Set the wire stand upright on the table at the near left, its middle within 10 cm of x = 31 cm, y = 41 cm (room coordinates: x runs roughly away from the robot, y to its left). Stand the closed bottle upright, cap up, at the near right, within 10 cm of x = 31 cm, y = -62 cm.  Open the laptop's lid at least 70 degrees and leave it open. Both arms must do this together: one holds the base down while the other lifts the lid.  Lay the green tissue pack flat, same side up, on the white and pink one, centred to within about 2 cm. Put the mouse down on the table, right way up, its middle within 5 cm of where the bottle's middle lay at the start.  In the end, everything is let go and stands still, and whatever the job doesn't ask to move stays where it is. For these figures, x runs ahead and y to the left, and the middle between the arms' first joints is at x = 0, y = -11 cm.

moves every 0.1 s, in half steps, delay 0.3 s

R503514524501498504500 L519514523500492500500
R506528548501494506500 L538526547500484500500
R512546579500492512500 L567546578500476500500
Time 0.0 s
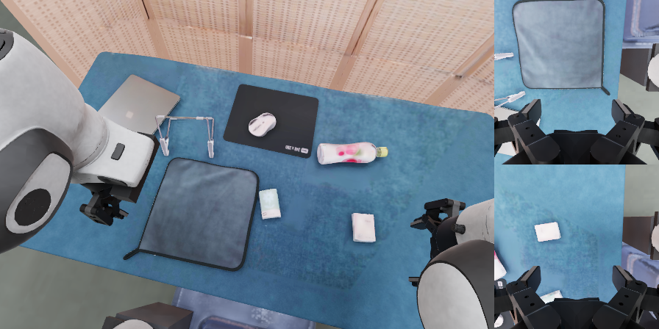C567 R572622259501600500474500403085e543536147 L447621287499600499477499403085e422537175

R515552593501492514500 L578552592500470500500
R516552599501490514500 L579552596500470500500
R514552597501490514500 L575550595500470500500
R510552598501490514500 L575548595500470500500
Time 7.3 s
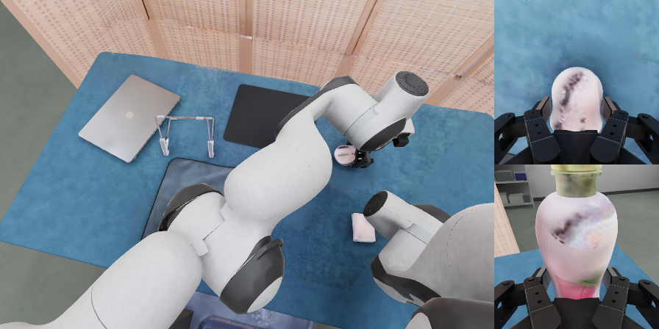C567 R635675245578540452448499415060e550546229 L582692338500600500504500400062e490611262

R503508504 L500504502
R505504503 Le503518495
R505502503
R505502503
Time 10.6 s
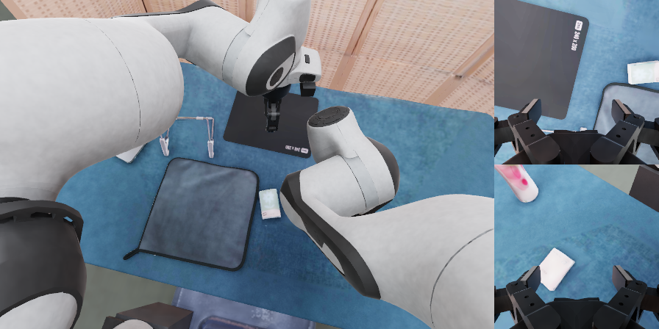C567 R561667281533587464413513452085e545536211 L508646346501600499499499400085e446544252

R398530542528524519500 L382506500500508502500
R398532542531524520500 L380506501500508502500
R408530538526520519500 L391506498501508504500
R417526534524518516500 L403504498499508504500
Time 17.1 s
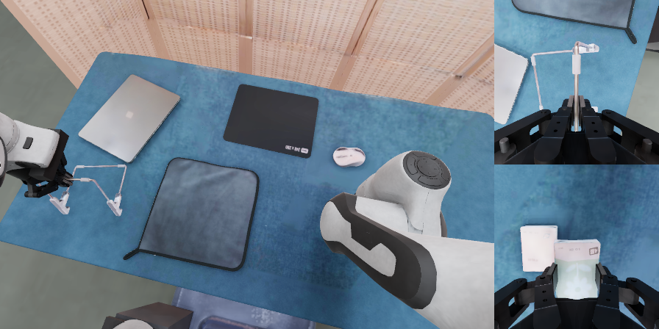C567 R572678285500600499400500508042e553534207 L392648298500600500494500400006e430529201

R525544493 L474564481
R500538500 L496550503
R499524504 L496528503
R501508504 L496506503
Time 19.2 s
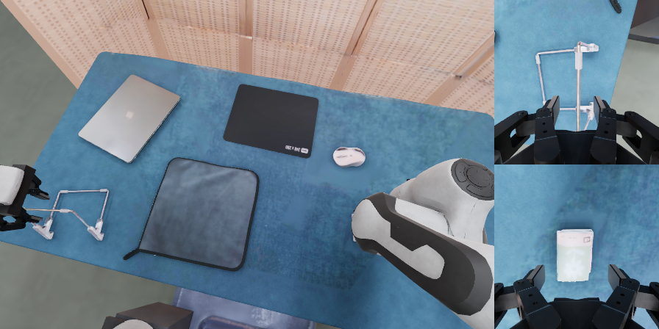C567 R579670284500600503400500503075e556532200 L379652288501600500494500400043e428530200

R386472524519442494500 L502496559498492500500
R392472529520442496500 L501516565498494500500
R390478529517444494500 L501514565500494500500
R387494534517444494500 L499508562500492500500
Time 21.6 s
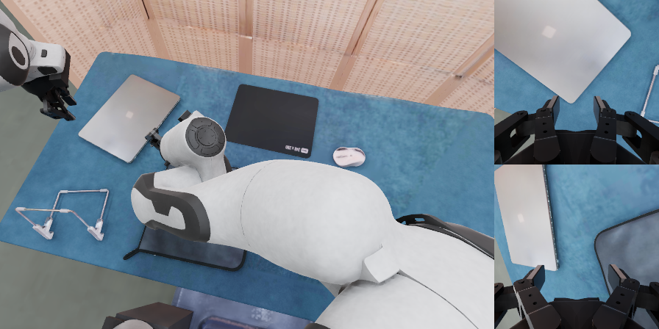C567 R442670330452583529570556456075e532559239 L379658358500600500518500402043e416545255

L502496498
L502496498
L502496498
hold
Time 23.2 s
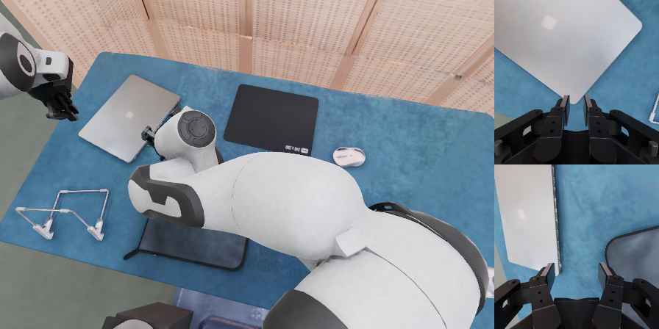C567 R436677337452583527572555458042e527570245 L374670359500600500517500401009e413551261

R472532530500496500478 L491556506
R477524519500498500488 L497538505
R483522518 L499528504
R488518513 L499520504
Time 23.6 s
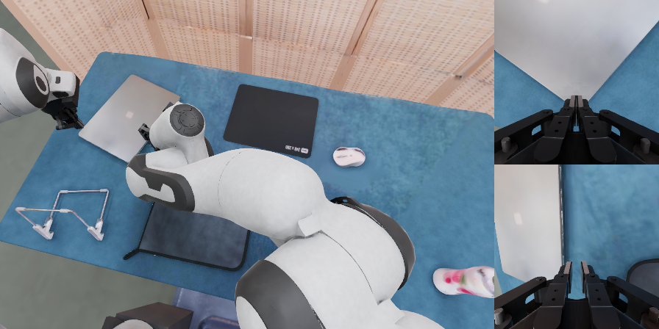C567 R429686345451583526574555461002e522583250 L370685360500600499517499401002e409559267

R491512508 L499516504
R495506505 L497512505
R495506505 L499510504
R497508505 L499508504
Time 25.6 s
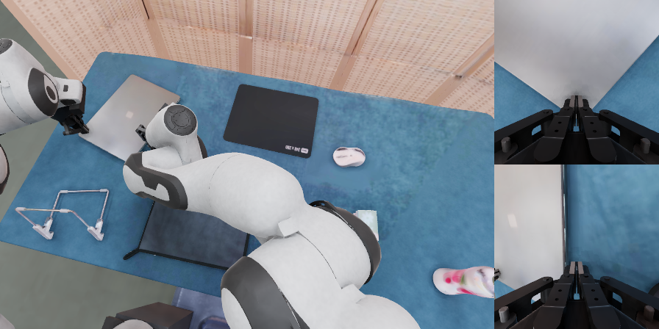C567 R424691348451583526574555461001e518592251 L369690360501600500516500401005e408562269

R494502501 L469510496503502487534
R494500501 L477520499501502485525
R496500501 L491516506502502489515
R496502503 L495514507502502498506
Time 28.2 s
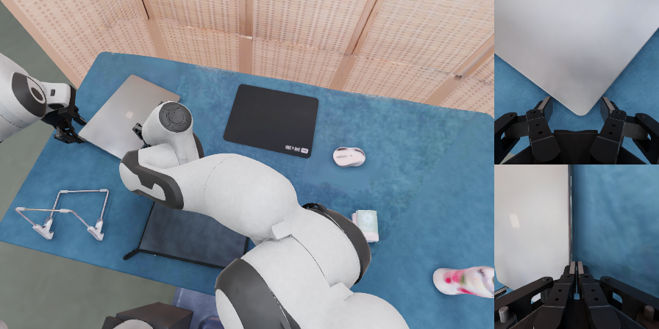C567 R422692349452584525574555461001e516594251 L366693360511599503516501401059e402565269

R484500499 L533502499
R482500500 L536502499497500495500
R482500500 L541502500497498495500
R479500498 L545504499496498493500
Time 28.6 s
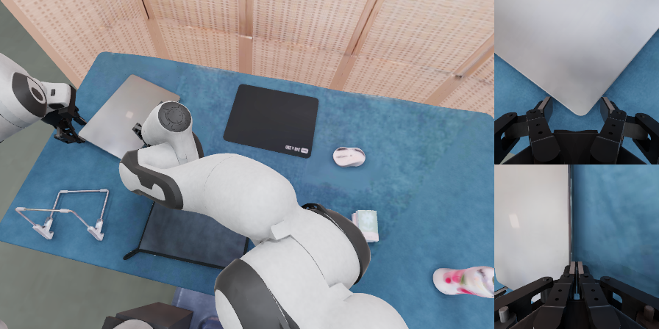C567 R422692349452584525574554460001e516594251 L366693360511599503516501401059e402565269

R477500499 L549504500496500493500
R477500499 L549504500496500493500
R477500499 L549504500496500493500
R477500499 L549504500496500493500
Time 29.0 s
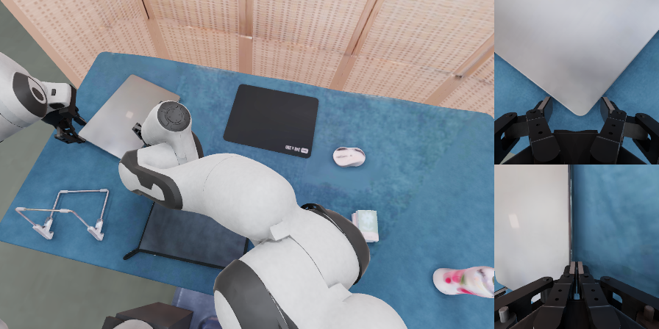C567 R422692349453584525574554460001e516594251 L366693360511599503517501402059e402565269

R477500499 L549504500498502492500
R477500499 L549504500498502492500
R477500499 L549504500498502492500
R477500499 L547504500496502493500
R477500499 L547504500496502493500
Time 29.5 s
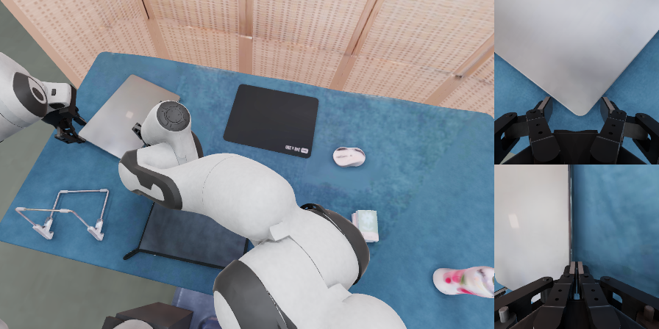C567 R422692349453584525574554460001e516594251 L366693360510599503517501402059e402565269

R477500499 L551502500498502490489
R477500499 L553502499498502490489
R477500499 L555502499500502490490
R477500499 L557502500500502488490
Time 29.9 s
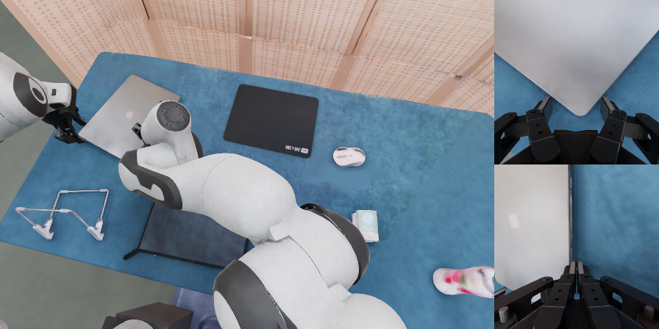C567 R422692349453584525574554460001e516594251 L366693360510599503517501402058e402565269

R477500499 L555502501501502487490
R477500499 L555502501501502487490
R477500499 L555500501501502487490
R477500499 L555500501500502490490
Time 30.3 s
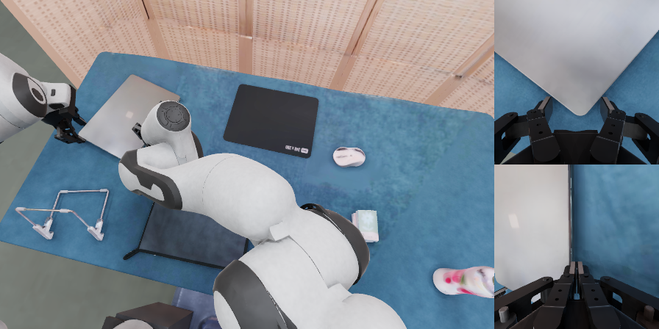C567 R422692349453584525574554460001e516594251 L366693360511599504518502402058e402564269

R477500499 L555500501500502490490
R477500499 L555500501502502489490
R477500499 L555498501501502487490
R477500499 L555498501501502487490
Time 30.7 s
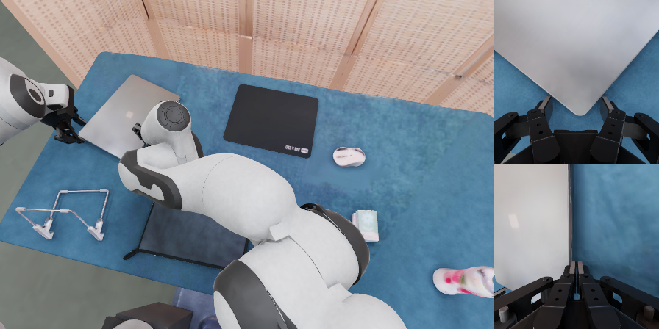C567 R422692349453584525574554460001e516594251 L366693360512599505518503402058e401564268

R477500499 L555500501500502488490
R477500499 L555498501500502490490
R477500499 L555498501502502489490
R477500499 L555498501501502487490
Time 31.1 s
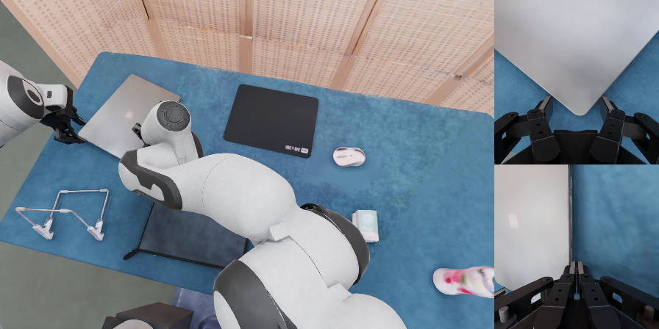C567 R422692349453584525574554460001e516594251 L366693360514599507519505402057e400564268

R477500499 L555498501501502487490
R477500499 L556500503500502488490
R477500499 L556500503500502490490
R477500499 L556500503502502489490
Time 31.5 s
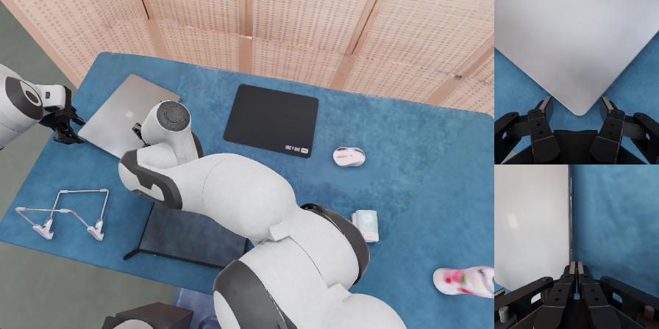C567 R422692349453585525575553460001e516594251 L366692360515598509519506402057e400563267

R477500499 L556500503501502487490
R477500499 L556500503501504487490
R477500499 L556500503501504487490
R477500499 L554500503502504489490
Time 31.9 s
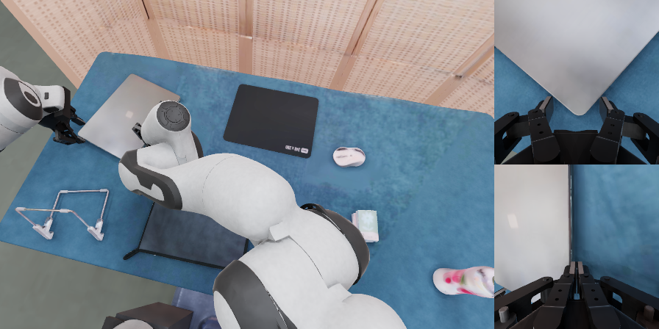C567 R422692349453585525575553460001e516594251 L366692360516598511520507402056e399563267

R477500499 L554500503502504489490
R477500499 L556500503500502490490
R477500499 L556500503502502489490
R477500499 L556500503502502489490
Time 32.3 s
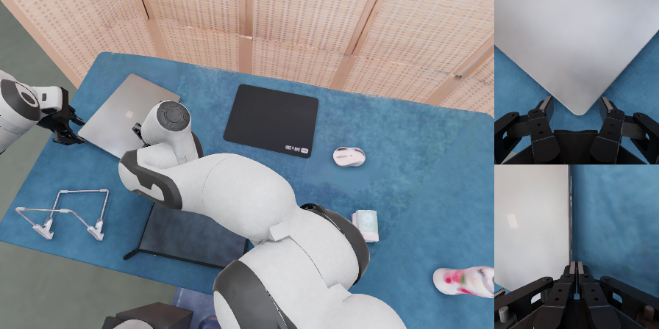C567 R422692349453585525575553460001e516594251 L366692360518598512520509402056e398563266

R477500499 L556498503500504490490
R477500499 L556500503498504490490
R477500499 L556500503498504490490
R477500499 L556500503498504490490
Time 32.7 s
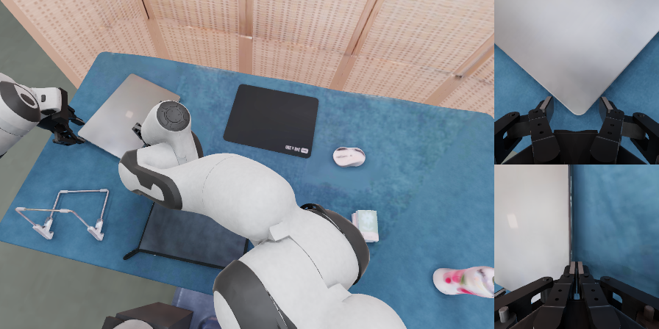C567 R422692349453585525575553460001e516594251 L366692359518597514521510403055e398563266

R477500499 L556500503498504490490
R477500499 L556500503498504490490
R477500499 L556500503498504490490
R477500499 L556500503498504490490
R479500498 L549504502498504492490
R481500498 L543508499499504494490
R483500497 L539506500501504494490
R485500499 L533504499501502494490
R487500499 L524500499503502493490
R489500498 L516498499505502493490
R490500500 L512496500503502495490
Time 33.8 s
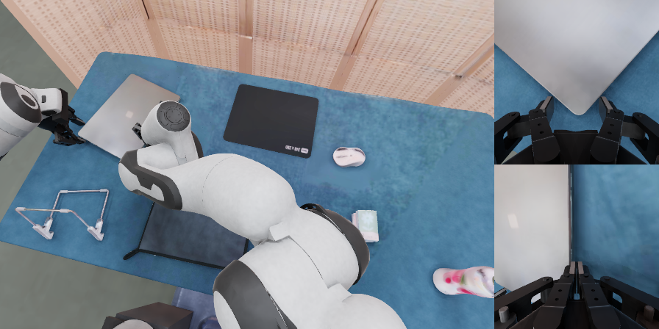C567 R422692349453584525574554460001e516594251 L366693359518597514521511403055e397563266

R492500500 L508496500501500496495
R494500501 L506498501
R500500500500500500499 L500500500500500500500
R500500500
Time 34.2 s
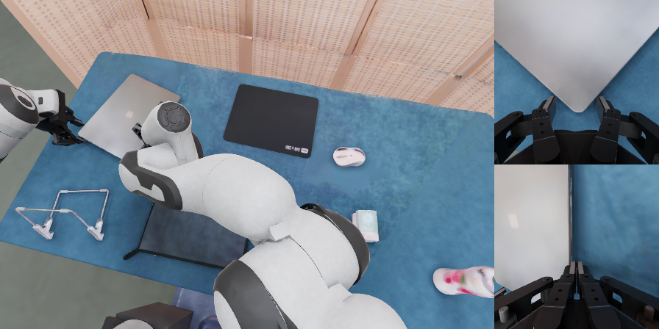C567 R422692349453584525574554460001e516594251 L365693359520597516521512403048e396563265

hold
hold
hold
hold
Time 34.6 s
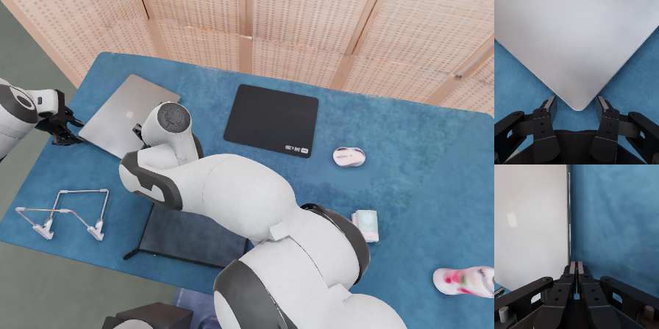C567 R422692349453584525574554460001e516594251 L365692359520597516521512403048e396562265

L494498501
L488498502
L486496503502500498500
L492500502
hold
L503502504
L503500504
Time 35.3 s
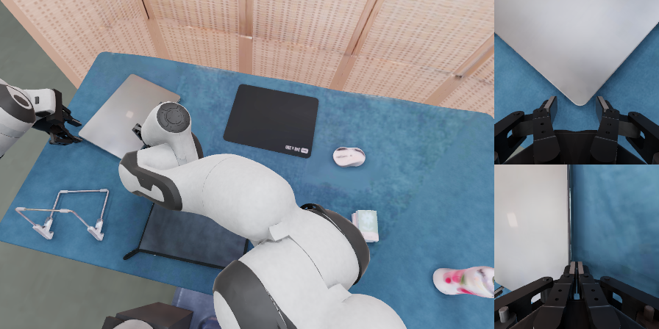C567 R422692349453584525574554460001e516594251 L363692359520597517521512403048e396563265

hold
hold
hold
hold
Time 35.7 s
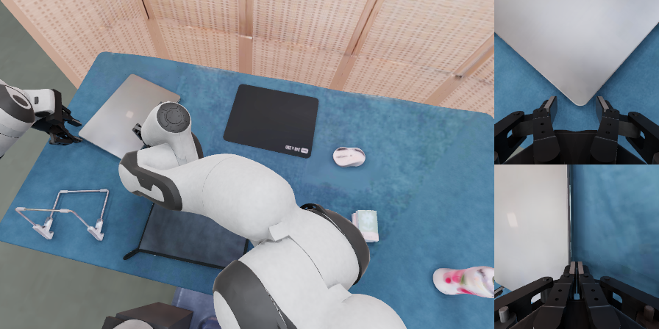C567 R422692349453584525574554460001e516594251 L364692359520596517521513403048e397562265

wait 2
R498498500 L504498497497500513518
L507496496491500526518
L509504496489500535514
L506512499490502533505
L491522496490500533500
L491522496491500535500
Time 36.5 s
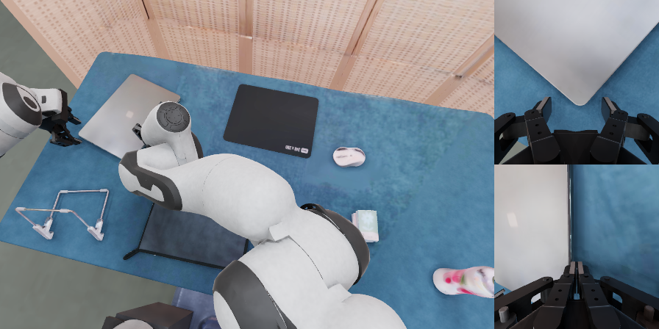C567 R422692349453584525575553460001e516594251 L366692360507599513518511402067e402562267

L504510497494500522500
L509502496499498506500
L502502491
L502502489
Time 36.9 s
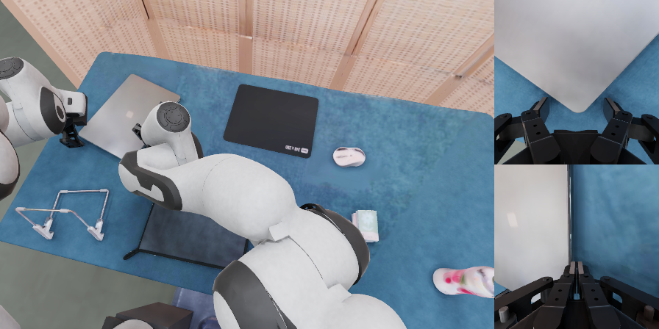C567 R422692349453584525575553460001e516594251 L365695359486599507515509402067e411563271

R496498501 L507500492
R496498501 L511500494
R492498502 L517500492498502498500
R490498502 L521500492
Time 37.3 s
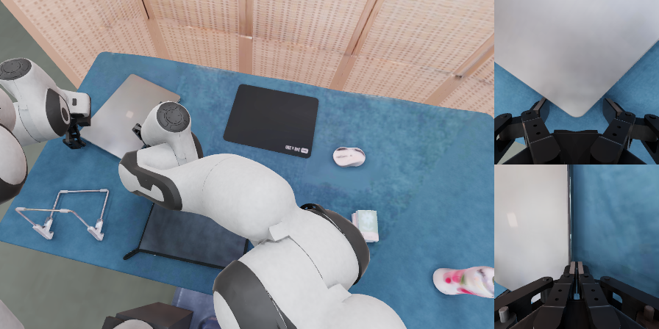C567 R422692349453585525575553460001e516594251 L366696359487599507516509402067e412563271

R488498502 L526496488
R488498502 L530492488495502497500
R488498502 L534464485495502497500
R488498502 L536440484
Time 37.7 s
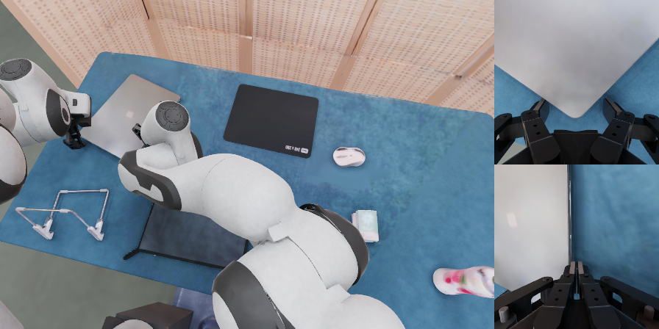C567 R422692349454585525575553460001e515594250 L366695358487599507516509402067e413561271

R488498502 L536442484
R488496502 L537448482
R490496502 L537452482
R490496502 L537454482
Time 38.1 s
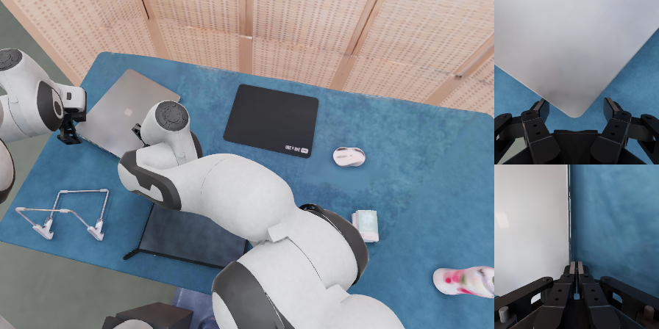C567 R422692349454585525575552460001e515595250 L367683358487599507515509402067e414555266

R490496502 L543448479498502498500
R492494502 L543450479
R492494502 L539458482
R492494502 L543456479498500500500
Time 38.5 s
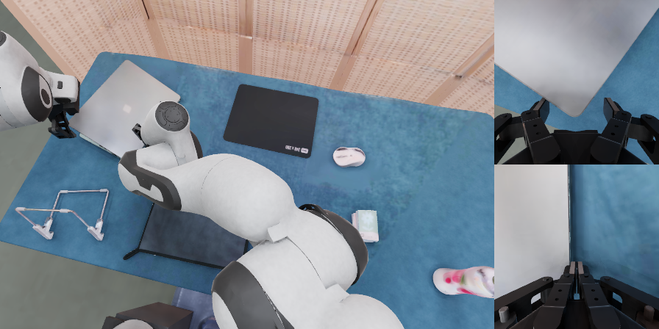C567 R422692349454585525575552460001e515595251 L370674356488599507515509402067e417549260

R494494501 L544456477
R494494501 L541462479
R494492501 L546460476
R496492501 L546462476
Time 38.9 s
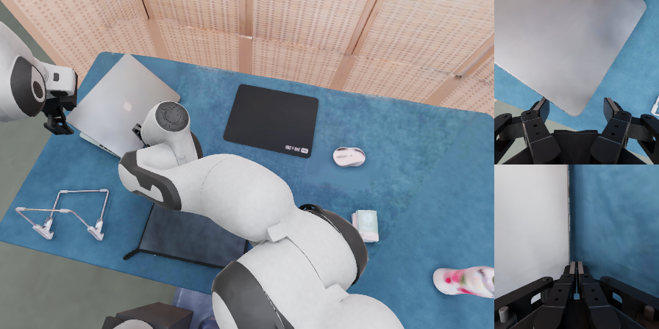C567 R422693349454585525575553460001e515595251 L376664353487599507515509402067e419543253

R496492501 L542466477500498500500
R496492501 L550466473
R496492501 L550470473
R498492500 L546474474
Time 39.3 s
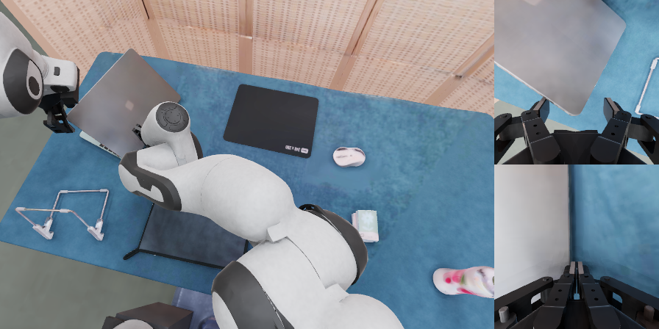C567 R422693349453585525575553460001e515595251 L384655349487599507515509402067e422538244

R498492500 L551476469
R498494500 L547484472
R498494502 L549484471
L532492479
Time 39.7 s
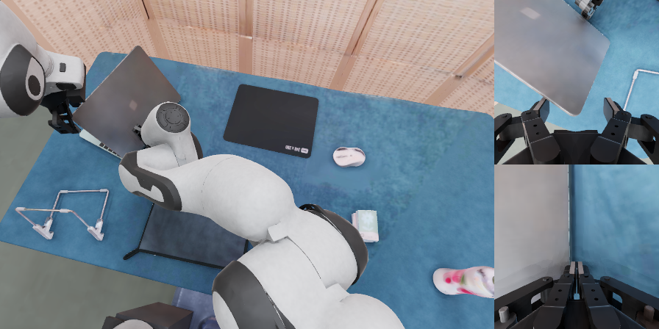C567 R422693349453585525575553460001e515595251 L392649344487599507516509402067e424534236

L523498485
L521500485
L529498482
L527498482
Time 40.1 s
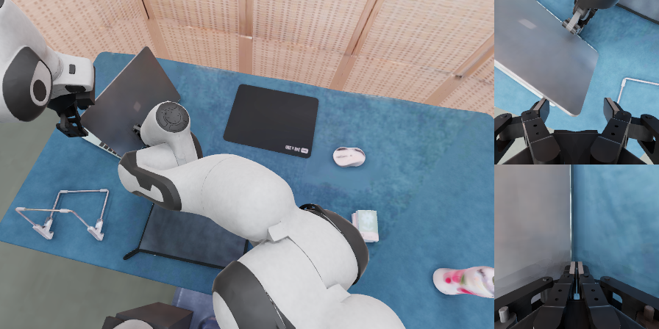C567 R422692349453584525575553460001e515594251 L399646341487599507516509402067e426532230

L518498486
L516500487
L516500487
L518500486
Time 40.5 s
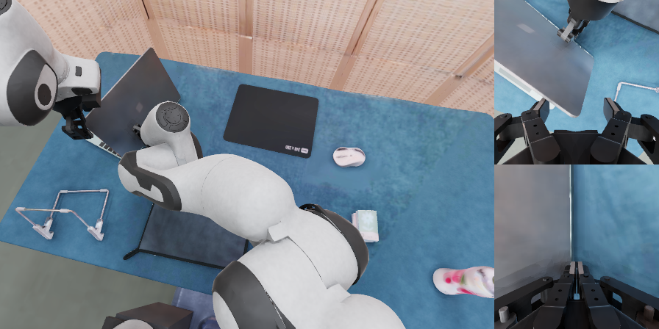C567 R422692349453584525575553460001e515594251 L403645339487599507516509402067e426532228

L516500487
L510500490
L505500493
L501502496
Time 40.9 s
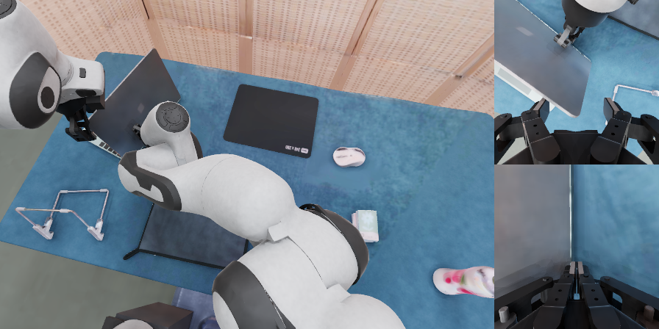C567 R422692349453584525575553460001e515594251 L405644337487599507516509402067e426531226

L501502496
L501502496
L501500496
hold
hold
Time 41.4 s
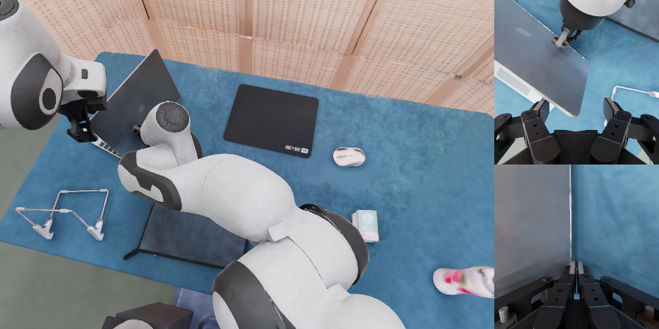C567 R422692349453584525575554460001e515594251 L406645337487599507516509402067e426531226

hold
hold
hold
hold
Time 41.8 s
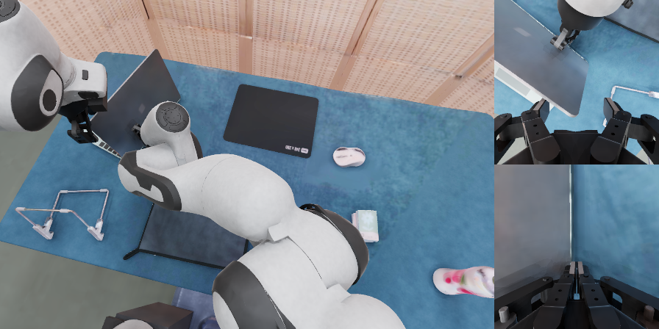C567 R421692349453584525574554460001e516592250 L406645336487599507516509402067e426531225

R518488490 L476486503
R533478483500500502499 L456476505
R542478475 L446472507
R540496477498498500499 L463478500
R527504482 L482484493
R521504485 L484482491
R520500488 L484484493
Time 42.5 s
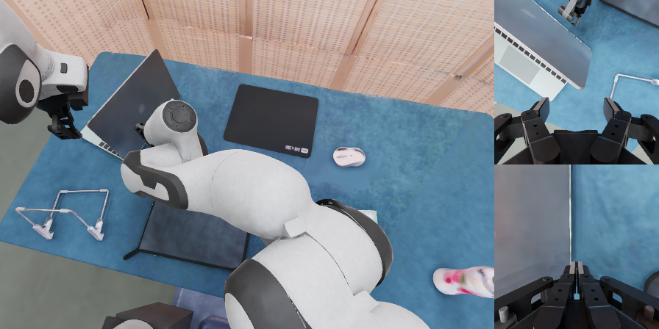C567 R427686347451583526574556461001e520586250 L397640337487599507516509402067e425531224

R518502488 L487490495
R518506488 L489492498
R518506490 L489490496
R516504490 L487488497
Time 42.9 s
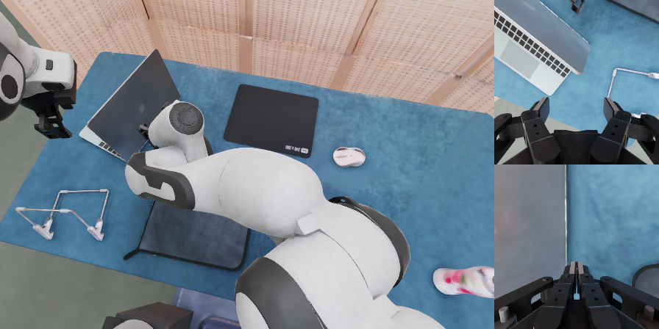C567 R429684345451583526573556462001e523582250 L394637335487599507516509402067e425531222

R516504490500500500499 L489490496
R514508491 L494494499
R512512491
R509512494
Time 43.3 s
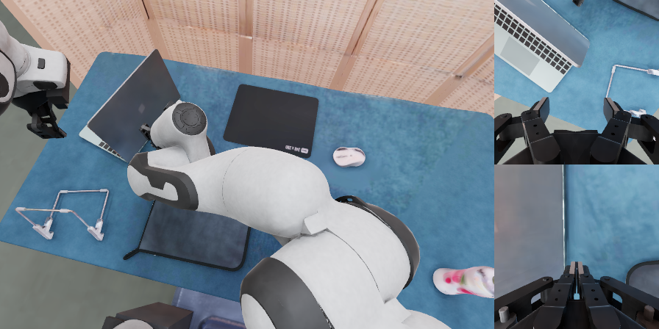C567 R431683344450582527573557462001e524580250 L392635334487599507516509402067e425530221

R507510496
R507510496
R507510496
R507508496
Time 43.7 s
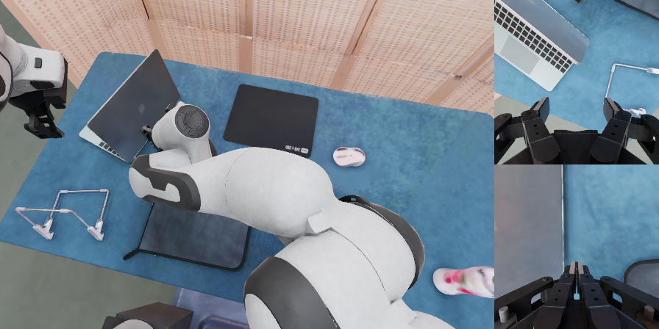C567 R431683344450582527573557462001e525580250 L392635334487599507516509402067e424530221

R504506499
hold
hold
hold
hold
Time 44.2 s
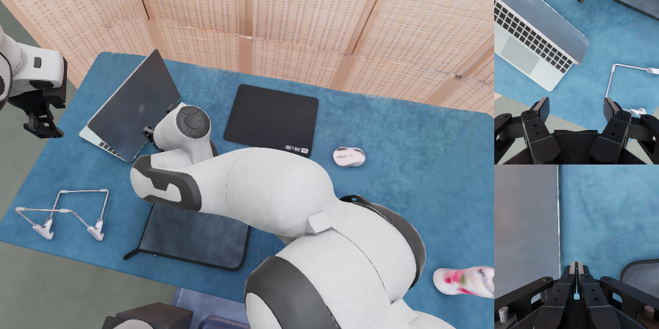C567 R432684343450583527573556462001e525580250 L392635334487599507516509402067e425530221

hold
hold
hold
hold
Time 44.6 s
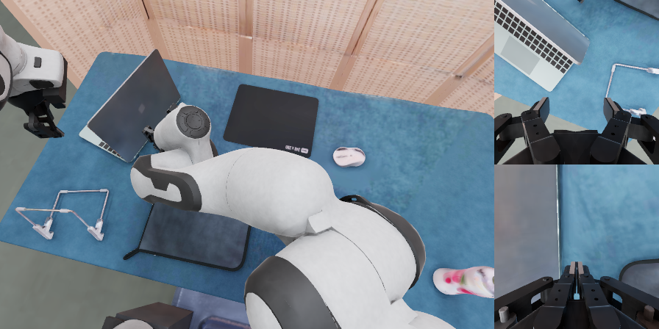C567 R432684343450583526573556462001e525580250 L392635334487599507516509402067e425530221

hold
hold
hold
hold
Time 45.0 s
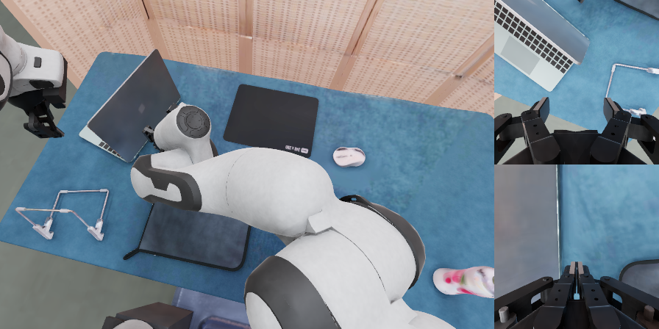C567 R432684343450583526573556462001e525580250 L392635334487599507516509402067e425530221

hold
hold
hold
hold
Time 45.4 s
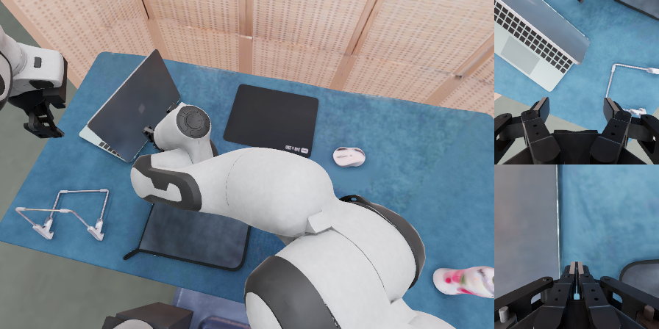C567 R432684343450583526573556462001e525580250 L392635334487599507516509402067e425530221

done
